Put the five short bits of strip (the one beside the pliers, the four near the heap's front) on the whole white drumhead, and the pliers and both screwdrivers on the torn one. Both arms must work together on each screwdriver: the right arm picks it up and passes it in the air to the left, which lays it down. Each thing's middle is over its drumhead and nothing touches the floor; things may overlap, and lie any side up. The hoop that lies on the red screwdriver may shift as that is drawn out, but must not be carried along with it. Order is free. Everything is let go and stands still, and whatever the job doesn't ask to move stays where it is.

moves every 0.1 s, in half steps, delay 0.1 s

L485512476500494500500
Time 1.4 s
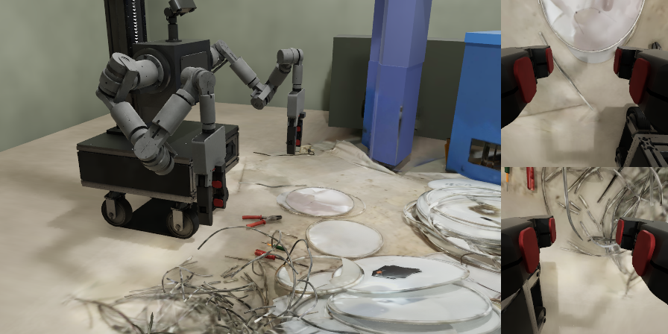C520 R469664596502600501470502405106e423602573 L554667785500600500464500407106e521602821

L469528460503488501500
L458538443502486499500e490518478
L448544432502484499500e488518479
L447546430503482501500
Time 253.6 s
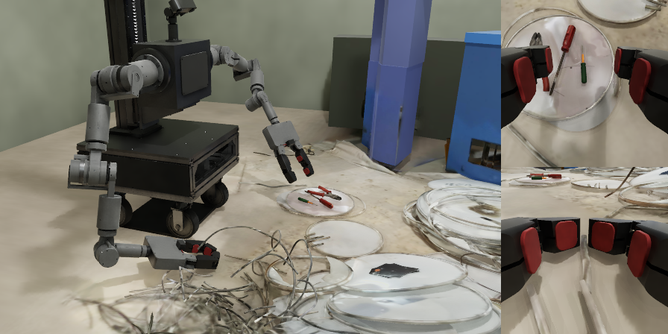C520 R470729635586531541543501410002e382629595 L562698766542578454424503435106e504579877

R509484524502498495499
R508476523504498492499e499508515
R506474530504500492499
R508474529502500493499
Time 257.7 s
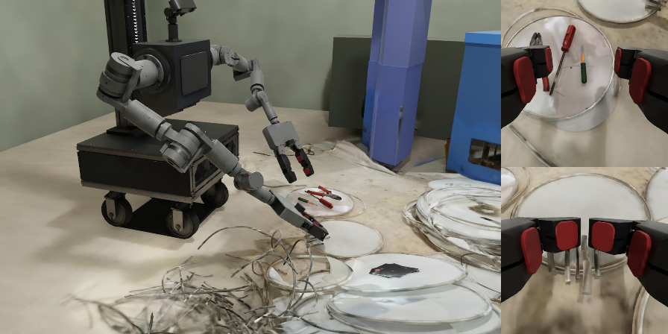C520 R577723664575561524529502404002e450603622 L562698766542578454424503435106e504579877

R517498511e502502554
R506494511
hold
hold
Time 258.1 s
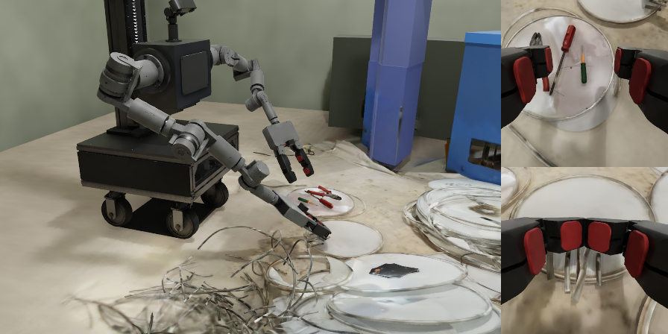C520 R579721667575561526532501405002e451603630 L562698766542578454424503435106e504579877

hold
hold
hold
hold
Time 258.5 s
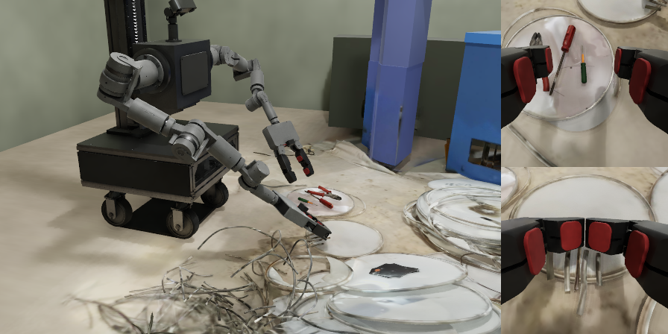C520 R579721667575561526532501405002e451603630 L562698766542578454424503435106e504579877

hold
hold
hold
R469496485499508504500
R455500482501508510500
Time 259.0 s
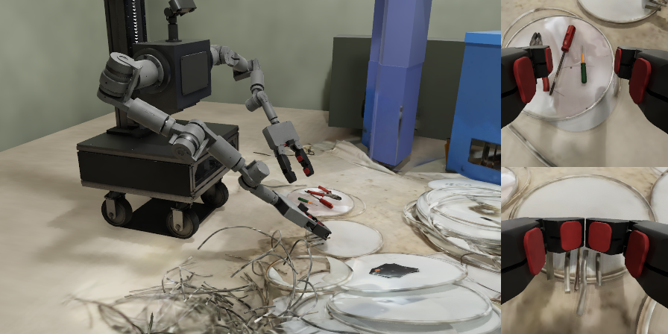C520 R578722666575561525531500405002e450603626 L562698766542578454424503435106e504579877

R454488478505508509500e446534366
R471480478499512504500e481502411
R489478474496510499500e501486451
R453488457494522506500e531446455
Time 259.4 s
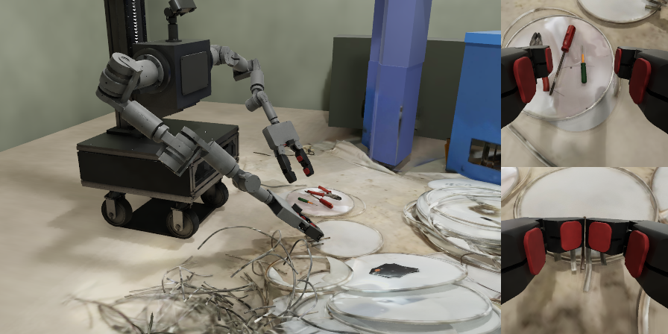C520 R571720671573563527531505405002e449602613 L562698766542578454424503435106e504579877

R410504426490534512500e534436452
R381540387483540519500e519456453
R360576359479542525500e504478458
R381598375479532525500e487510477
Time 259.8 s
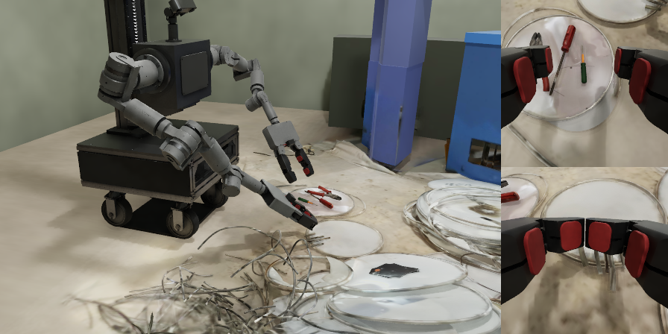C520 R561718668575564517519505402002e451599609 L562698766542578454424503435106e504579877

R433586431488516515500
R482536485
R499504503
hold
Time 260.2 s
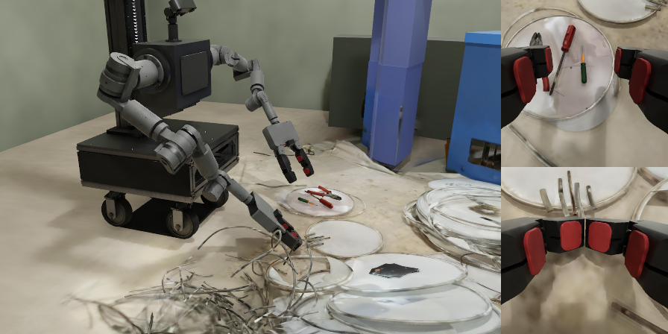C520 R551730658571570508511500401002e448602608 L562698766542578454424503435106e504579877

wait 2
R501502502
R501504502
R501502502
R499502503
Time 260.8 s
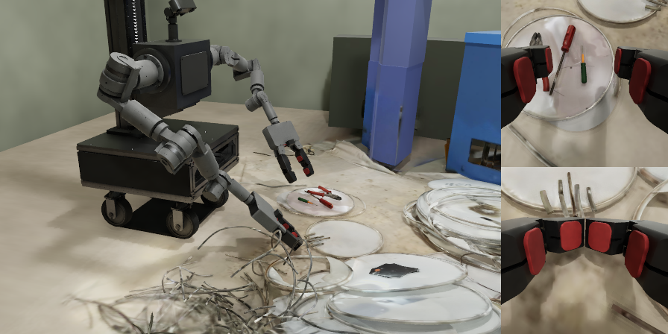C520 R552730658571570508511500401002e448603608 L562698766542578454424503435106e504579877

R499504503e485516495
R499504504e483520495
R497506503
R498504501
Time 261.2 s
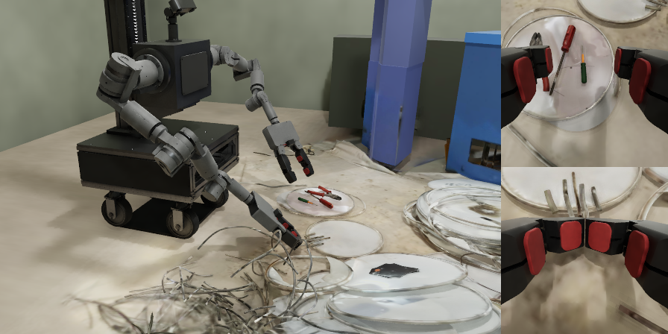C520 R552731660571570509512501401002e446605608 L562698766542578454424503435106e504579877

R500504500
hold
R501504502
R501504502e489512498
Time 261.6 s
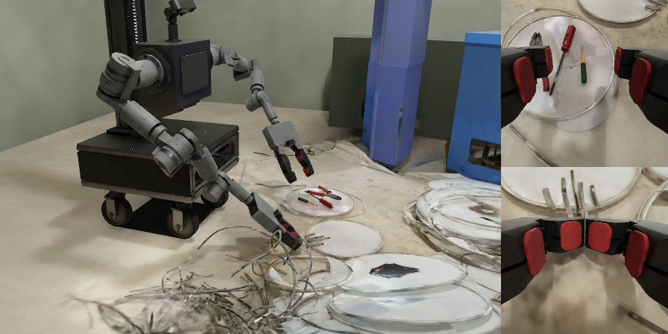C520 R552731659571570508511501401002e446605608 L562698766542578454424503435106e504579877

R500500500
R500500500
hold
hold
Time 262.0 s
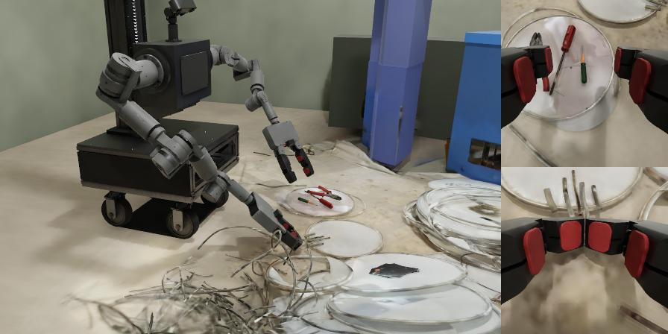C520 R552731660571570509512501401002e445606608 L562698766542578454424503435106e504579877

R503500501
R507498502
R517498505
R525500504
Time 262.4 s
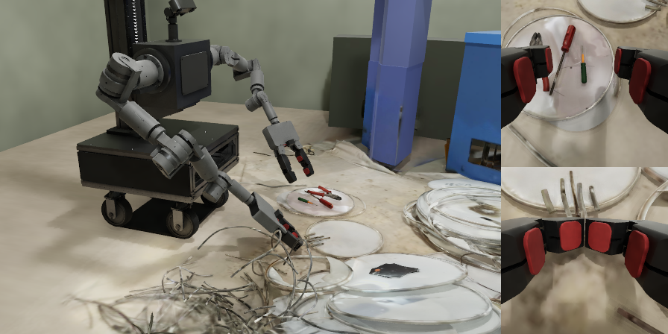C520 R554731659571570508511501401002e445606609 L562698766542578454424503435106e504579877

R527500510
R529498509
R527498510
R527496510e499508520
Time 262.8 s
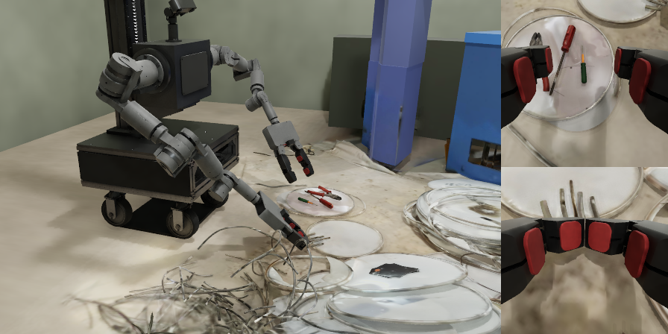C520 R561730660571570508511500401002e446606614 L562698766542578454424503435106e504579877

R524496508e498508518
R520496508
R515496507
R512498504
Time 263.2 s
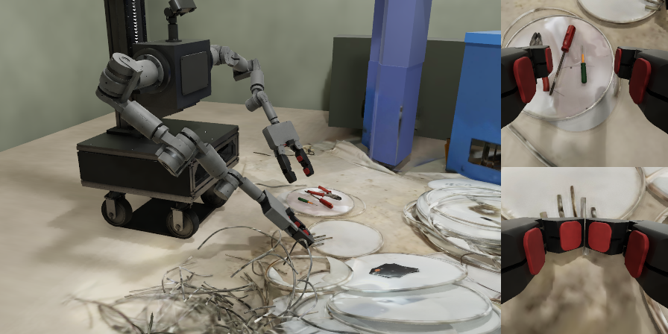C520 R564730662571570508511501401002e447607617 L562698766542578454424503435106e504579877

R507500502
hold
hold
hold
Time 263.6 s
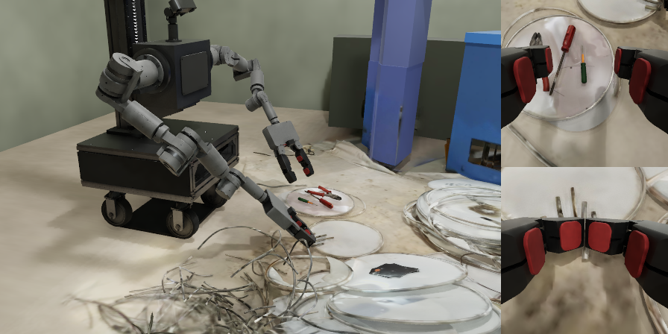C520 R565729662571570508511501401002e448606617 L562698766542578454424503435106e504579877

hold
R500490500
R500482500
R482478496
R464474496
R455488488
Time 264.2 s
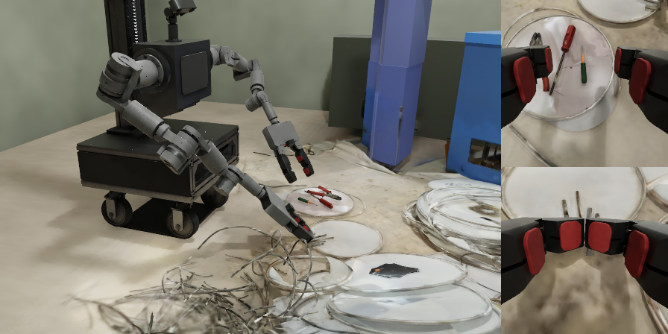C520 R560725663571570509512501401002e447605612 L562698766542578454424503435106e504579877

R447504487e472518457
R467518491e470528481
R488534496
R496522499
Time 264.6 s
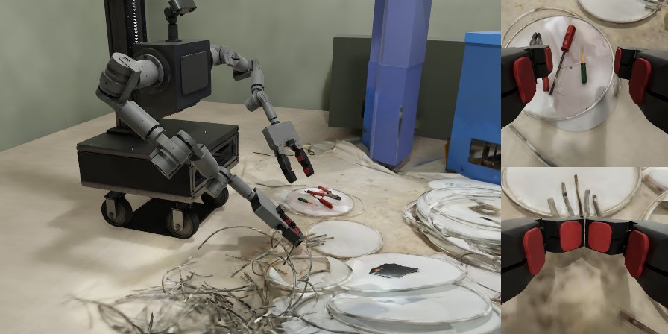C520 R554729660571570508511500401002e444607607 L562698766542578454424503435106e504579877

hold
hold
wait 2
R503502501
R503508503
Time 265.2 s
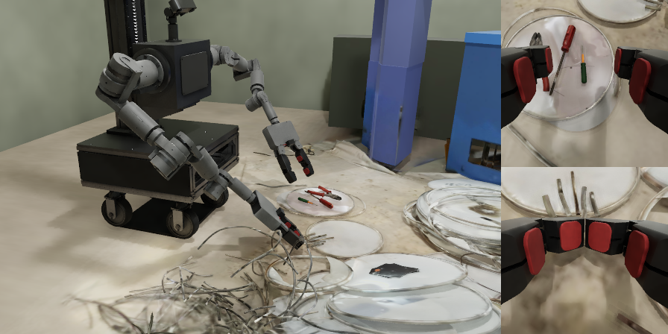C520 R554730660571570508511500401002e443608608 L562698766542578454424503435106e504579877

R510506505
R518502504
R521500505
R524500506
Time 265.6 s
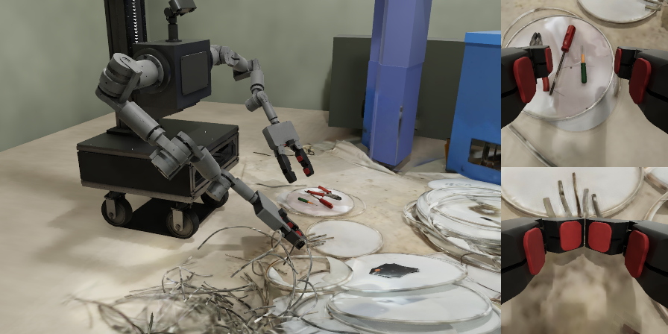C520 R558730661571570508511501401002e444608612 L562698766542578454424503435106e504579877

R525500506
R525498506
R526498508
R530498506
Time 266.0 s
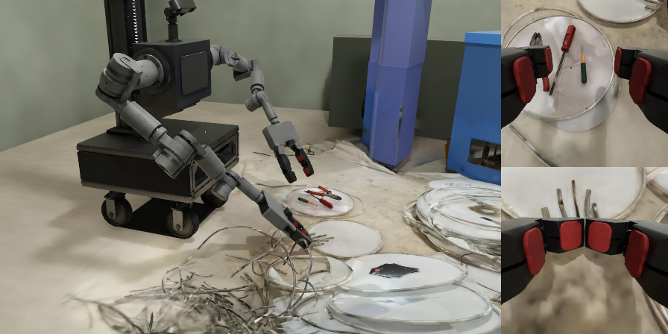C520 R563730662571570508511501401002e445608616 L562698766542578454424503435106e504579877

R518498504
R503500503
hold
hold
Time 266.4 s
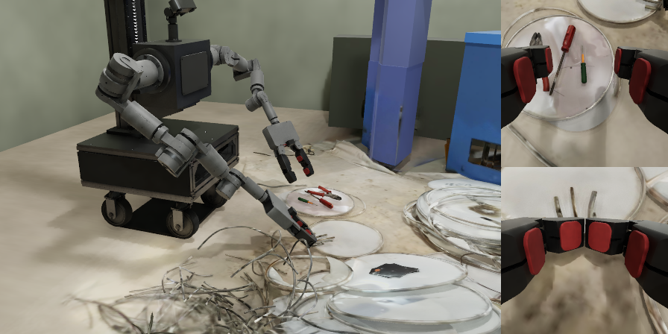C520 R566729662571570508511501401002e446608619 L562698766542578454424503435106e504579877

hold
hold
R496496501
R492490501
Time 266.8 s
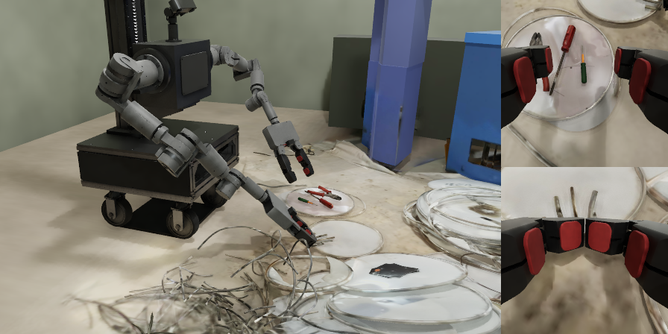C520 R565730663571570508511501401002e446607618 L562698766542578454424503435106e504579877

R492478496
R494470496
R500456494
R501446497
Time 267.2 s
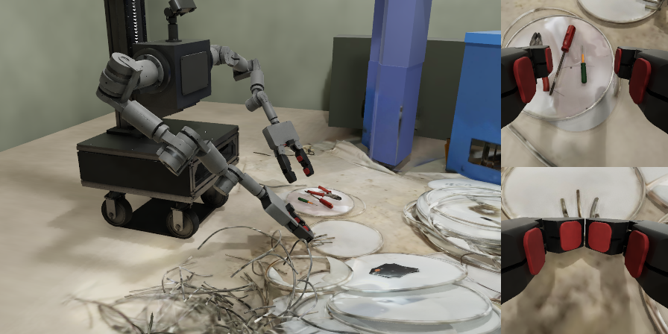C520 R563722664571570509512501401002e449602611 L562698766542578454424503435106e504579877

R500438500499498498540
R499432503499496498540e501476455
R501436504499496498540e493486458
R497446503499496498540
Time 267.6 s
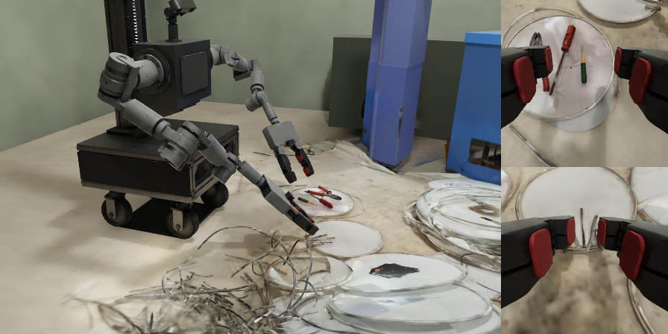C520 R563708665571569511515501401061e450597604 L562698766542578454424503435106e504579877

R498470501500498500540
R501492497500500500530
R502500499500500500529
R500500500500500500506
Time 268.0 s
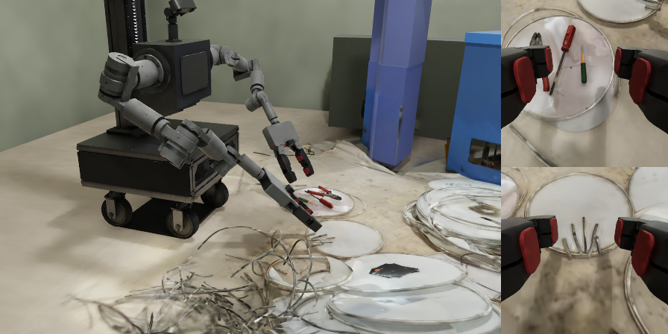C520 R563706665571569511515501401106e450595602 L562698766542578454424503435106e504579877

hold
hold
hold
hold
